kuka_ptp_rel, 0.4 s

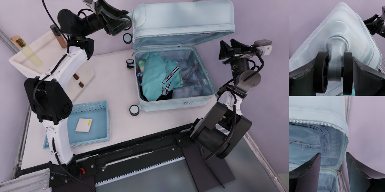R joints -56 57 26 73 -43 25, 259 -467 370, 87 -8 49, -14 -99 8, 40. L joints -25 126 119 50 62 -39, 413 -75 443, -8 -94 32, -100 8 -1, 46. Camera -116 3 720, 51 -15 -85, -27 -96 0

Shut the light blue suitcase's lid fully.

R: PTP_REL {A1 2.81, A2 0.99, A3 10.99, A4 0.65, A5 3.64, A6 -1.23}
R: GRIP(40.3)
L: PTP_REL {A1 -1.32, A2 -14.23, A3 -23.34, A4 0.28, A5 0.32, A6 9.15}
L: GRIP(3.1)
